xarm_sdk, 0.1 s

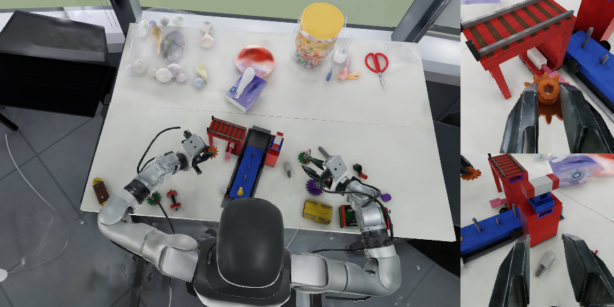R 299 -174 159, 61 70 -38, 75 -66 0, 26. L 337 121 100, 57 -65 -49, -75 -66 1, 17. Camera -41 37 993, 39 2 -92, 9 -100 2
right.set_servo_cartesian([299.0, -173.7, 158.7, -179.4, -67.9, 48.0])
right.set_gripper_position(262)
left.set_servo_cartesian([337.3, 120.8, 100.3, 179.4, -60.4, -48.1])
left.set_gripper_position(164)

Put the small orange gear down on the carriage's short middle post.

right.set_servo_cartesian([299.0, -173.6, 158.6, -179.6, -67.8, 48.2])
right.set_gripper_position(260)
left.set_servo_cartesian([331.3, 81.9, 98.3, 180.0, -60.0, -56.5])
left.set_gripper_position(9)
